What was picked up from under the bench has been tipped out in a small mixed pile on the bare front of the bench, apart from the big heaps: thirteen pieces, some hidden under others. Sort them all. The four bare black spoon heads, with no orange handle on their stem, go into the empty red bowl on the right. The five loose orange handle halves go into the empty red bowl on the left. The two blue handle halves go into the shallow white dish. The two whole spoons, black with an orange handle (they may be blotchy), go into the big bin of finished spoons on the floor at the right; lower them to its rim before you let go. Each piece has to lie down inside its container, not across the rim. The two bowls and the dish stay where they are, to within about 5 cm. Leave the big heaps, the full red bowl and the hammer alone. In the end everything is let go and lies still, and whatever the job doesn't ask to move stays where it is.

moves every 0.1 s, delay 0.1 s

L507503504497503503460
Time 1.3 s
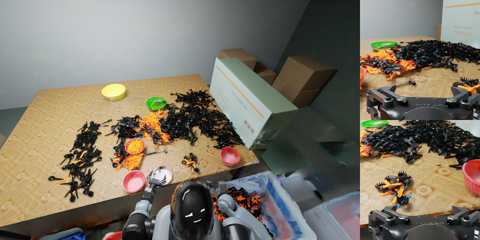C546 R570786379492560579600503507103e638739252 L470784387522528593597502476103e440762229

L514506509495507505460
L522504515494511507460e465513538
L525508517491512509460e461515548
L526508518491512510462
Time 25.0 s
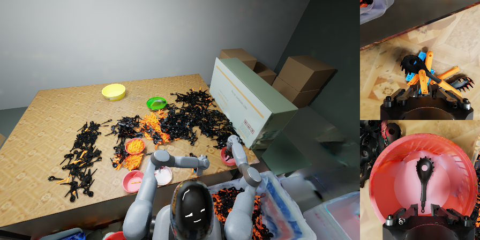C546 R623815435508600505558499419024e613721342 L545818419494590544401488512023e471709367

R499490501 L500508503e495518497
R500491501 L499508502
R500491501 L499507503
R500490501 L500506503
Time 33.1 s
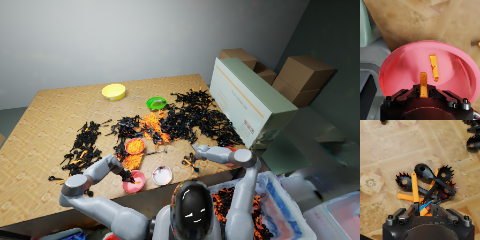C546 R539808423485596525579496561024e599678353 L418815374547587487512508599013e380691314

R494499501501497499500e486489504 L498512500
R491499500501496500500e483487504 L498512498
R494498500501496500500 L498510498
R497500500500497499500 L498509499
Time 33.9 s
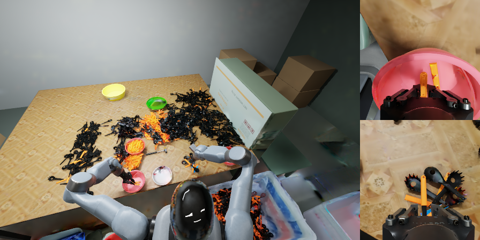C546 R535809422484596525575496566024e593675354 L418821374547587487512508599013e382692318

R499499502 L498503499
R499499502 L499502499
R498499501 L499502499
R498499501 L499501499
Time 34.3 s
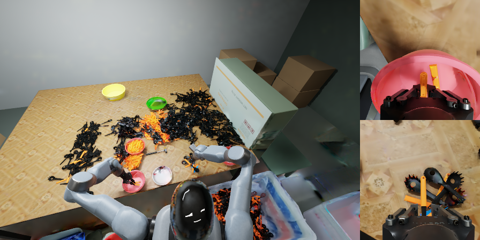C546 R535809423484596525575495566024e591675355 L418822374547587487512508599013e382693319

R498499501
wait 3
R498511503 L500500500500500500514
R497520505 L500500500500500500512
R498519503 L500500500500500500509
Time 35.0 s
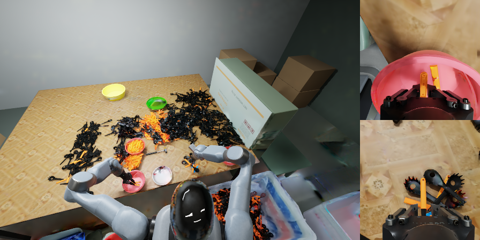C546 R534812424484595525575496567024e590677356 L417822374547587487512508599022e382692319

R499515504 L500493500
R499513505 L500488500
R499514503 L501487500
R499511503 L501489499
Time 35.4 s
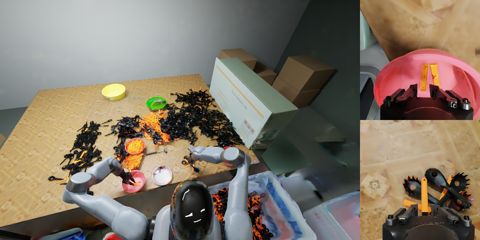C546 R533818425484596525575496566024e588682357 L417818374547587487511509599023e381692317

R499508502 L501492499
R500507502 L501493500
R500507502 L501492500
R499508502 L501492500
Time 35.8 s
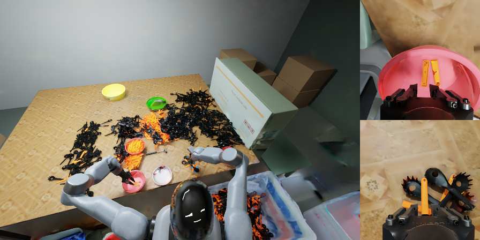C546 R532821426484595525575495566024e587685358 L417815374547587487511509599023e380691315

R499508501 L501492500
R500505500e503507500 L502495500
R501502500e504505499 L502498501
hold
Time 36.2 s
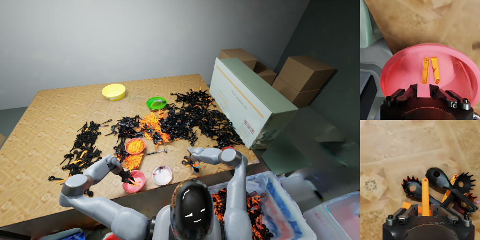C546 R532823426483595525574496567024e586686358 L417813374547587487511509599023e380690314

R502501501
R502501501
hold
hold
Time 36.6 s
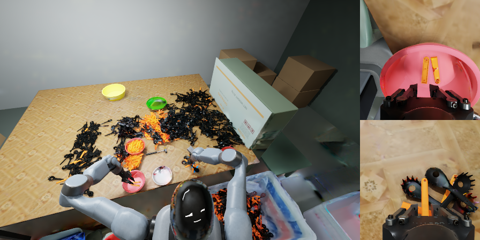C546 R532823427484596525575495567024e587687358 L417813374547587487511509599023e380690313

hold
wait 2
R500500500501499500476 L500485500
R500500500501499500476 L500470500
R499500499500500500486 L501477502
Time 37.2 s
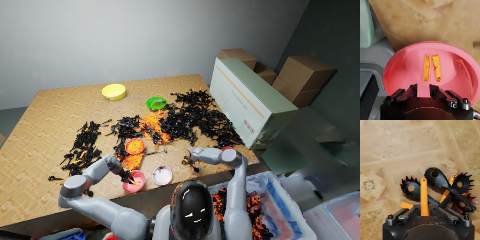C546 R532823427484595525574495567013e587687358 L417808373546587486511509599023e379690311

R499493499500500500488 L502477502
R500488499500500500488 L500472499
R500489500500500500488 L501477503
R501486499 L502491501
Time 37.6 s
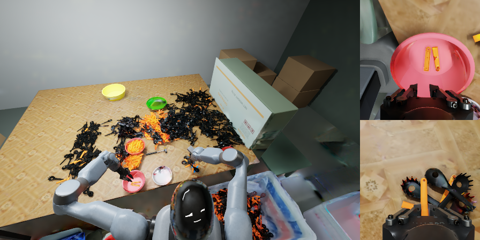C546 R533820427484595525574495567013e588684358 L417798374547587487511508599023e377689305

R502483496
R502481498
R501486498
R500490497
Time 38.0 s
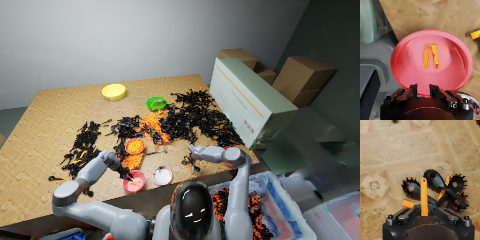C546 R533814425484596525574495567013e590680356 L418798374547587487512508599023e377689305

R501491497
R501492497
R501492497
R501493497
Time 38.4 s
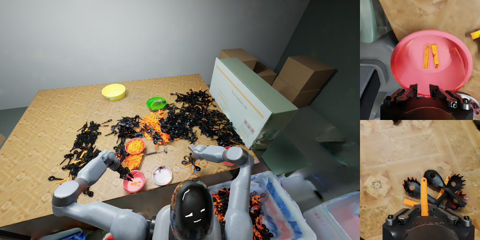C546 R534811424484596525574495567013e591677356 L417798374547587487512508599023e377689304

R501492498
R501494498e496490499
R500497499e495492500 Le501496503
Le501496503
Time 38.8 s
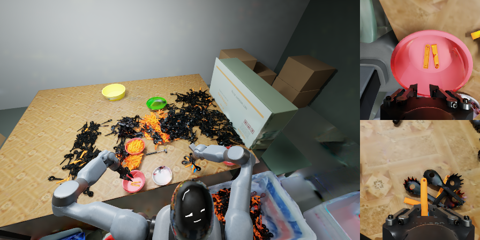C546 R535808424484595525575495566013e591675355 L417798373547587487511509599023e377689305

L501499502
L501499502
hold
hold
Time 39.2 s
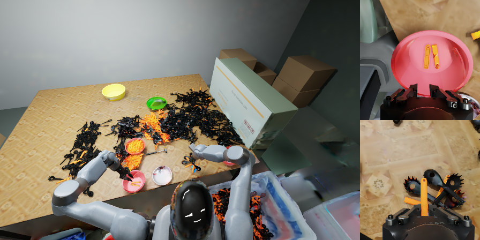C546 R534808424484595525574495567013e591674355 L417798374547587487512509599023e377688305

hold
hold
R512499493
R524499484
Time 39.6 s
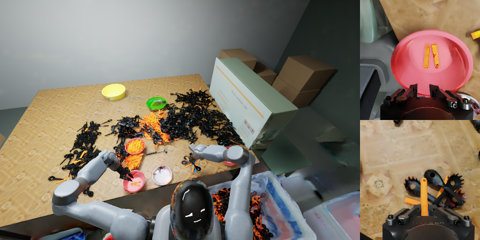C546 R535808423484595525574495567013e593673354 L417798374547587487512509599023e377688305

R532500479499500500490
R531500478
R529499479499499500490
R529499479
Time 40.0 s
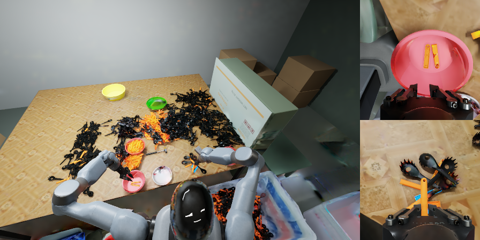C546 R549808415484596524573495568013e601669349 L417798374547587487512509599023e377688305

R529499479498500499490e514487488
R528500479e512487488
R528499481
R531499479
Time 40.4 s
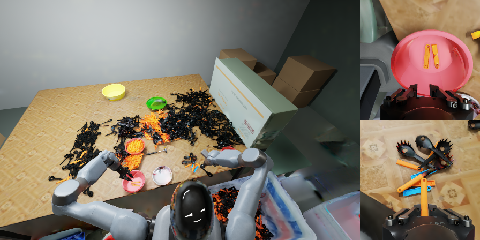C546 R560808407485596523573495568013e608665344 L417798374547587487512509599023e377688305

R530499479499500500490
R528500479
R529500479499500500490
R529500479
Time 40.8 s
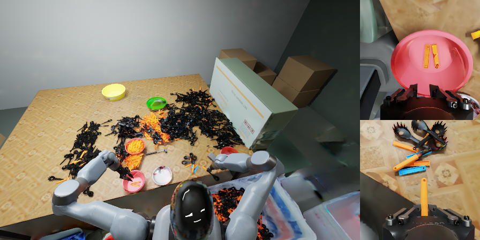C546 R573808399485596522573496569013e616663337 L417798374547587487512509599023e377688305

R529501481499500500490
R529503480
R529504480499500500490
R528507480
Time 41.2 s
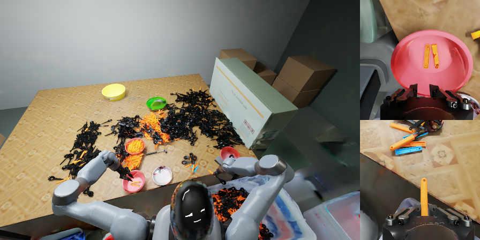C546 R585809391485597521572497569013e623661331 L417798374547587487512509599023e377688305

R528509481499500500490
R528510480
R526513482499500500490e517510485
R526517482e516513487
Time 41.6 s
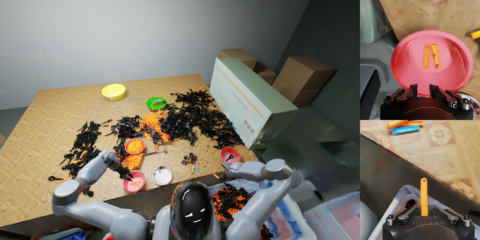C546 R596812384485597520571497570013e628663326 L417798374547587487512509599023e377688305

R526518483498501500490
R525521485
R524525487
R523527484499500499490
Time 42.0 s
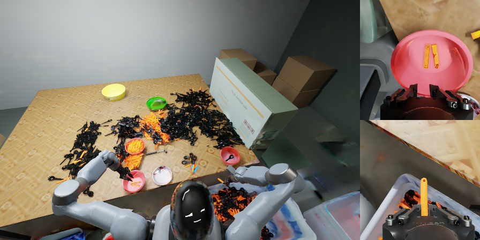C546 R606821378484597518571498570013e632668323 L417798374547587487512509599023e377688305

R520529487
R517531490499501499490e507525501
R517531490e507526501
R514532493499500499490
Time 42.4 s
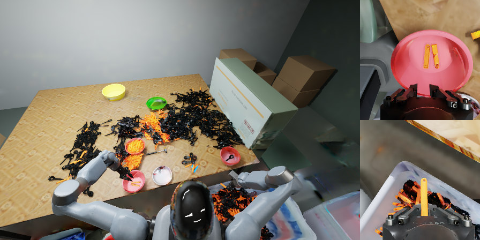C546 R612833373485598517571499570013e634677325 L417798374547587487512509599023e377688305

R512534496
R511534496
R510535497499500499490
R508536498
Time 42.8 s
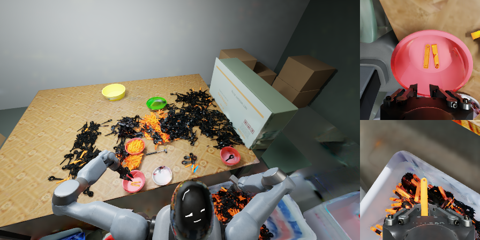C546 R616847370486598515570499571013e633688328 L417798374547587487512509599023e377688305

R505535499e497533505
R505536498e497534503
R504536500499501499490
R504535500
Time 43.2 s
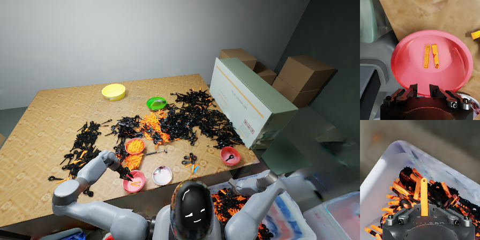C546 R617861370486598514570500571013e631701331 L417798374547587487512509599023e377688305

R502535502
R504533500
R503528500e494529499
R503522501e496524497
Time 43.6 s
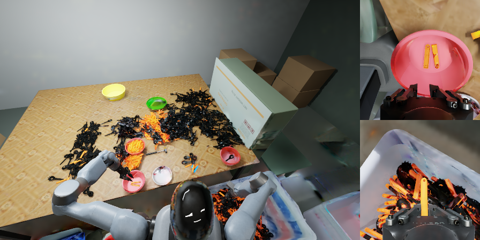C546 R617875370486598514570500571013e626713334 L417798374547587487512509599023e377688305

R503513501
R502510501
R501511502
R501512500
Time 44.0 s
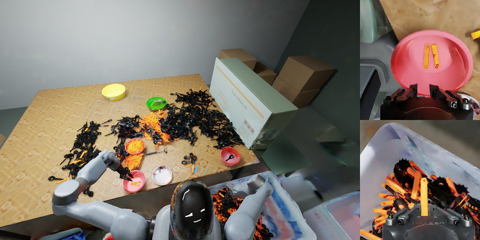C546 R617879370486598514570499571013e625718333 L417798374547587487512509599023e377688305

R502509500
R502508501
R500508501
R500508501
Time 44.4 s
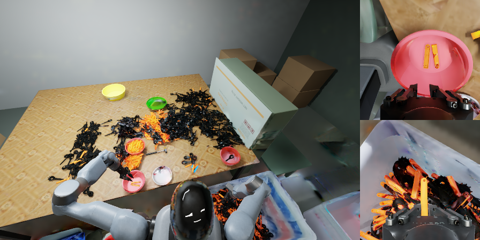C546 R617883370487598514570499571013e623722333 L417798374547587487512509599023e377688305

R501507501
R501504501
R501502501
hold
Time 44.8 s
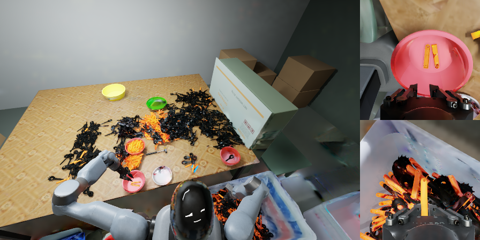C546 R618885370487598514570499571013e623724333 L417798374547587487512509599023e377688305

hold
hold
R500500500500500500514
R500500500500500500512
R500500500500500500509
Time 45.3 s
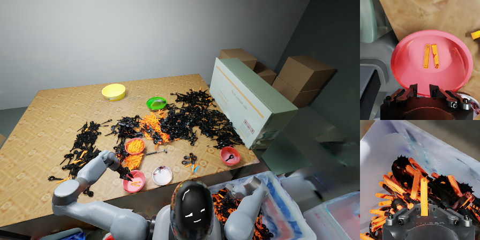C546 R618885370487598514570499571022e622724333 L417798374547587487512509599023e377688305

hold
hold
hold
hold
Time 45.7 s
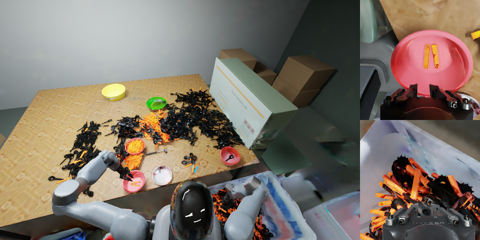C546 R618885370487598514570499571023e623723333 L417798374547587487512509599023e377688305

R500486500
R500471500
R502456501
R500449499
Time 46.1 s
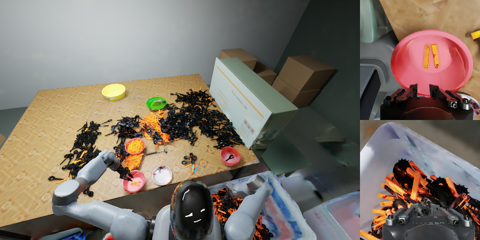C546 R618874371487598514570499571023e627713332 L417798374547587487512509599023e377688305

R498446499500497500500
R497446499500494499500e522454479
R497446499500494499500e521457475
R495446500500494499500
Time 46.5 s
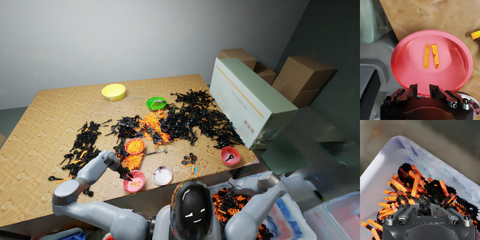C546 R619852370488598513565498576023e635694326 L417798374547587487512509599023e377688305

R496446500500493498500
R497446499500493499500
R498446498500494499500e512466467
R498446499500494498500e512469465
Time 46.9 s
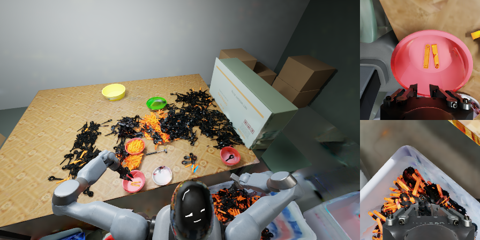C546 R618830370490599512557496582023e639678317 L417798374547587487512509599023e377688305

R494447502501494499500
R493447505501493499500
R489449511501493498500
R484451517501493498500
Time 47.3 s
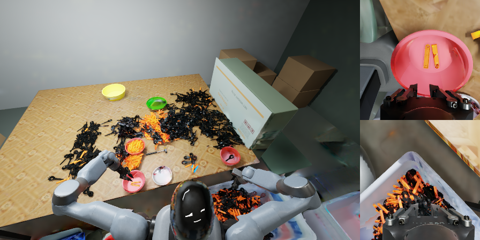C546 R615807373491599511548495588023e640666308 L417798374547587487512509599023e377688305

R479465520500494498500
R479477522500495498500
R479483521500495498500
R480490523500495498500
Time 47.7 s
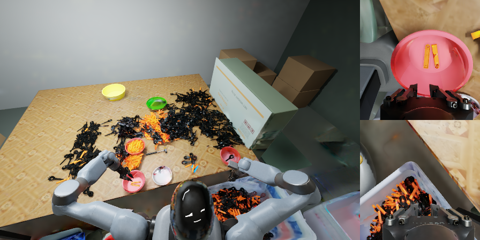C546 R607797381492599511541493591023e635660312 L417798374547587487512509599023e377688305

R477496525500495498500
R477499524500496498500
R478502524500496498500
R478505526500496498500e474499532
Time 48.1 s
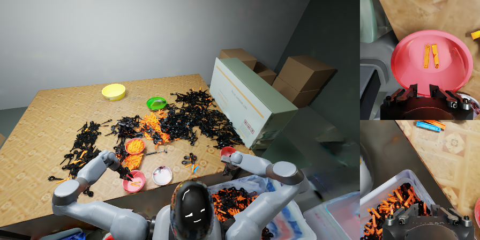C546 R596796391494599510534492594023e627658323 L417798374547587487512509599023e377688305

R478507525500496499500e473500531
R478506527501495498500
R479507526501496498500
R477506526500496498500
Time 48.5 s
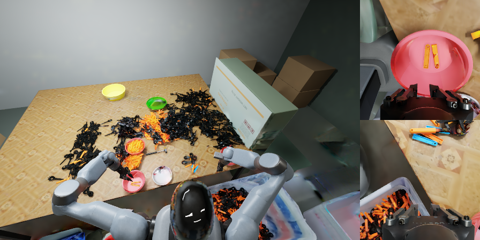C546 R586799401495599510528491596023e617660335 L417798374547587487512509599023e377688305

R478506526500496498500
R477506527501495498500
R478507526500496499500
R478507526500496499500
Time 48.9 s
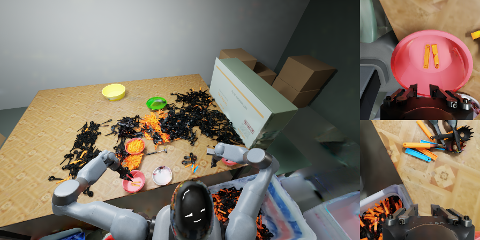C546 R576802410496599510521491597023e607663344 L417798374547587487512509599023e377688305

R478506528501496498500
R477505527501495498500
R477506527501495499500
R478506528500496499500
